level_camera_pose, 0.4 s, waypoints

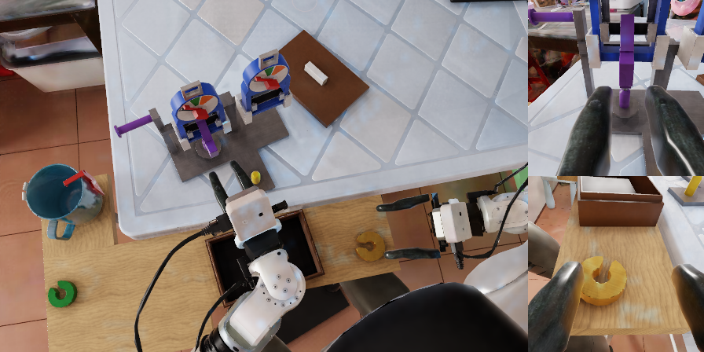R 190 632 75, -94 32 -8, -13 -13 98, 59. L -54 547 145, -43 13 90, 90 3 43, 21. Camera 680, 0 97 25, 100 0 0
R548658269406532492487487598059 L487637286457513590590503543021

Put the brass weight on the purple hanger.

R552662265409539489487499599060 L487636286457512589590503543022
